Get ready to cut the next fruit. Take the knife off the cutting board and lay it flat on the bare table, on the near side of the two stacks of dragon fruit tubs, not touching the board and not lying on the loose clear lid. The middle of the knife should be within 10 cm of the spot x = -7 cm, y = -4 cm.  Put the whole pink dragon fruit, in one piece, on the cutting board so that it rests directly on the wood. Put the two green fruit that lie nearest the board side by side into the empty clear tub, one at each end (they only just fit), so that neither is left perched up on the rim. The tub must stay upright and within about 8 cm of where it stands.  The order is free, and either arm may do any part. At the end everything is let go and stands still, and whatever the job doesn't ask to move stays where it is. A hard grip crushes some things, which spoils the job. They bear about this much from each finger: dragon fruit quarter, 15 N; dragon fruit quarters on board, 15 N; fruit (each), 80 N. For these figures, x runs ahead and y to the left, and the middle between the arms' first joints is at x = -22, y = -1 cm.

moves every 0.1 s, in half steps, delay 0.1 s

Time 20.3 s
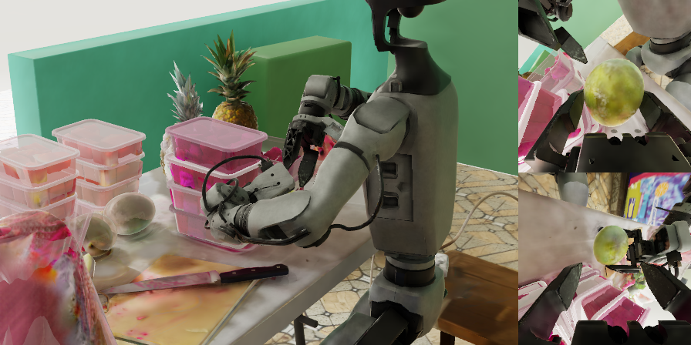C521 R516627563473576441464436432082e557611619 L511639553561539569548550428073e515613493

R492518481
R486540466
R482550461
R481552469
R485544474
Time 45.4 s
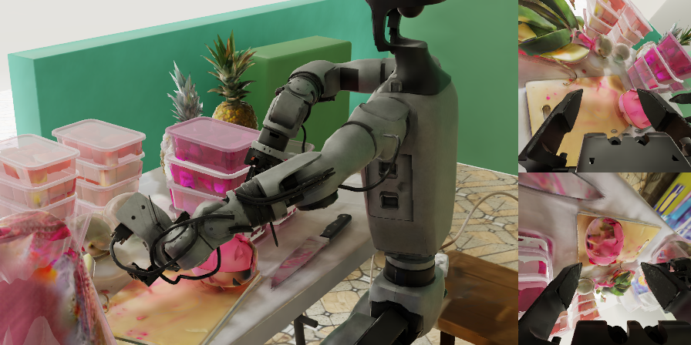C521 R494630537462589475490469405082e528586591 L459633505459541582562447558081e516594483

done
